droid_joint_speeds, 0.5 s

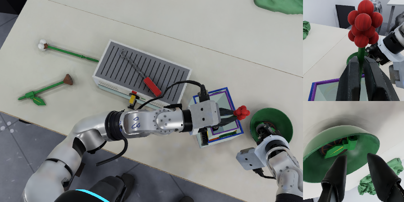R joints -73 -72 77 29 -42 -33 15, 380 -247 59, 54 16 -83, 34 86 39, 26. L joints -66 18 -40 -1 -45 37 4, 339 -135 196, 54 -83 -14, -84 -54 -7, 7. Camera 135 -28 827, 24 11 -96, 44 -90 0

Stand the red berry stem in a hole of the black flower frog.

[-0.06, -0.09, -0.02, -0.07, 0.06, -0.06, 0.08, 0.67, 0.00, 0.00, 0.00, 0.00, 0.00, 0.00, 0.00, 1.00]
